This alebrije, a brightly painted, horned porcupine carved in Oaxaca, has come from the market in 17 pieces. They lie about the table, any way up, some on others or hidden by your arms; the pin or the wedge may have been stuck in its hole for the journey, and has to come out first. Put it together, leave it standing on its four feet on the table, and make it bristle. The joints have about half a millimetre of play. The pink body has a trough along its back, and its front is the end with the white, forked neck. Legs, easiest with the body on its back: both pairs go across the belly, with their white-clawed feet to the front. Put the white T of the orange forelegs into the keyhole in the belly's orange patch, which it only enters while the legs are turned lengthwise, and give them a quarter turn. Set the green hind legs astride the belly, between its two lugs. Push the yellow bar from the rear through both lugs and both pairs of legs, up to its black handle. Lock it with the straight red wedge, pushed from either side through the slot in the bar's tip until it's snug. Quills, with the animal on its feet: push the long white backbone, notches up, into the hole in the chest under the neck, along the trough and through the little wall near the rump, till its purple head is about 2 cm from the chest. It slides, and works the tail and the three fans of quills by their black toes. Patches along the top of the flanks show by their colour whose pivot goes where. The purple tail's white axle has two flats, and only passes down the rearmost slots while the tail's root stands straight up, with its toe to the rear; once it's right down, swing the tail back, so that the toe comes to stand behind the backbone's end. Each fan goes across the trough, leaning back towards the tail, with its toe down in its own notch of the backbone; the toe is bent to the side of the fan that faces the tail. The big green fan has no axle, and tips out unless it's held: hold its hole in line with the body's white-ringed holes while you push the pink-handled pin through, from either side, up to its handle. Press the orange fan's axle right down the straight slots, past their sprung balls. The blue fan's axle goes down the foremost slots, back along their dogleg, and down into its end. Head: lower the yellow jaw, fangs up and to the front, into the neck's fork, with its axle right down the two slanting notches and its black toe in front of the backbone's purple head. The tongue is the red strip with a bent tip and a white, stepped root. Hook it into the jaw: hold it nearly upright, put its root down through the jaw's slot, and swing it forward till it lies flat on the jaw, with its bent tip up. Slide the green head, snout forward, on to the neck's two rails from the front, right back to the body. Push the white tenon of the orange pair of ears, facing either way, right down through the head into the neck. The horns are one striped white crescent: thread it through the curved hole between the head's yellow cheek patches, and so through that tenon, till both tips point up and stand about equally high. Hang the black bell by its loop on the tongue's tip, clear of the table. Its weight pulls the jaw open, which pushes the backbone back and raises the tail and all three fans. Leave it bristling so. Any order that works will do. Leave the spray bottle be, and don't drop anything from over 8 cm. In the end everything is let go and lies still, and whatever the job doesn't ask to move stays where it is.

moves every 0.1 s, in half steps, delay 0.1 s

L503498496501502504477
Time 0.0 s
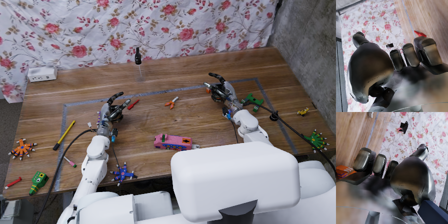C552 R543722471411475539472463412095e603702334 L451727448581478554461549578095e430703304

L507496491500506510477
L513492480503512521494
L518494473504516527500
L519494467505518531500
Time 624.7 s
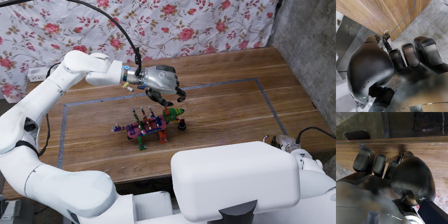C552 R613760401471594518447500415002e636677278 L504675400535593511590463524018e402639336

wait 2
R498496498
R498490498
R498478500
R497468504
R491464505
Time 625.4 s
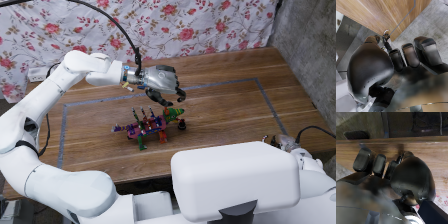C552 R612758400471594517448499415002e637677277 L504675400535593511590463524018e402639336

R485464504
R487472504
R491480505
R499488504
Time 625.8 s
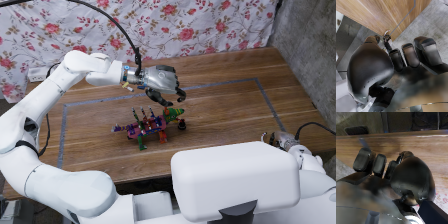C552 R609753401471594517448499415002e637676278 L504675400535593511590463524018e402639336

R501492504
R504496503
R504496503
R504496503
R504496503
R504496503
R502496502
R502496502
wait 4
R488492500501496504500
R476486500503494509500
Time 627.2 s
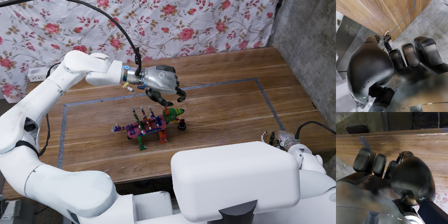C552 R608752401471594517448500415002e638676277 L504675400535593511590463524018e402639336

R453472501505486517500
R435460500508480524500
R429452501510478528500
R427450503510478528500
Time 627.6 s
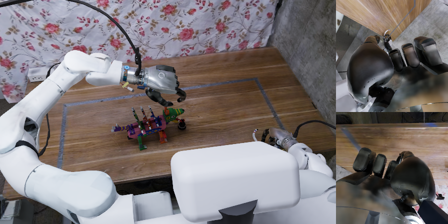C552 R597746401456588517459497409002e637675274 L504675400535593511590463524018e402639336

R427450503512478528500
R427452503512478528500
R427454503510478528500
R424450504512478528500
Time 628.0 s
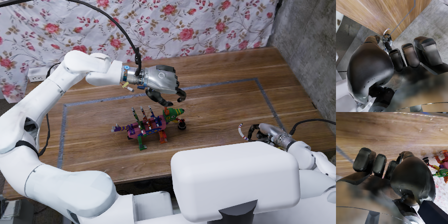C552 R581736400436576513475497403002e636675273 L504675400535593511590463524018e402639336

R422450506512476530500e489528519
R420454504510476530500e488532526
R420454504510476530500
R418454504510476530500
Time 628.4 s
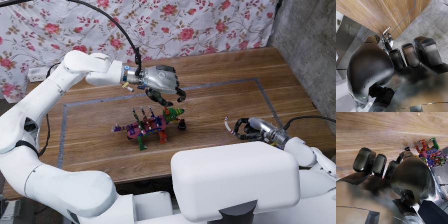C552 R565725401420560507493501400002e634680277 L504675400535593511590463524018e402639336

R417456503510476528500
R415454503510476528500
R415454501510474530500
R415454501510474530500
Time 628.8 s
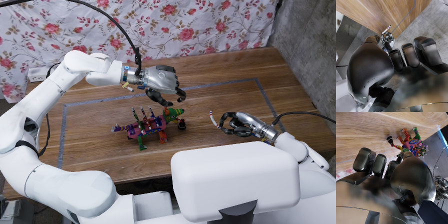C552 R548715401410542496509508401001e632686287 L504675400535593511590463524018e402639336

R415456503510476530500
R413454503510474530500
R411452502510474530500
R412452505512476530500
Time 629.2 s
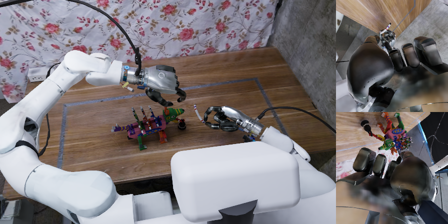C552 R532706401405524481523518405001e626694300 L504675400535593511590463524018e402639336

R415454503510476530500
R417456503510476528500
R437464502507482519500
R455476503504488513500
